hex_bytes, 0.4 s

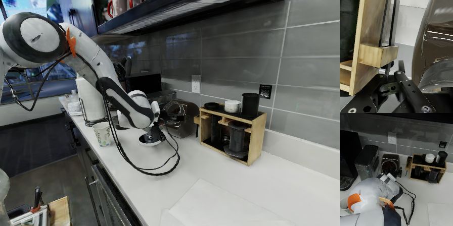R 64 319 818, 90 18 39, -42 20 89, 42. Camera 445, -2 34 94, 100 6 0

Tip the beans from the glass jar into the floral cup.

8047F9805800800800856
